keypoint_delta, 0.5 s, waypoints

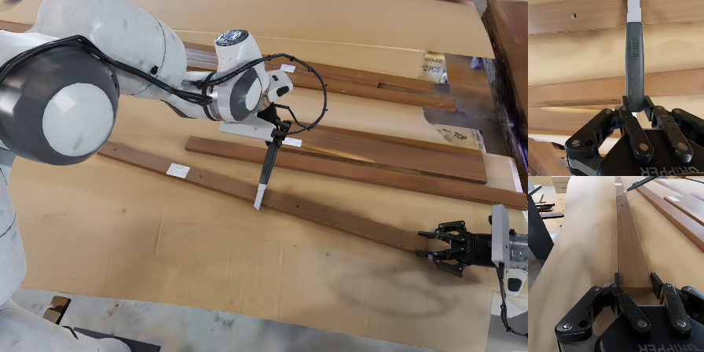R 385 789 346, -84 44 31, 35 0 94, 49. L 20 713 615, 26 96 4, -89 22 40, 28. Camera 812, -1 82 58, 100 1 0

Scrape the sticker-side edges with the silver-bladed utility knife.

R500500500514500537486499463 L571497457538490498489501522
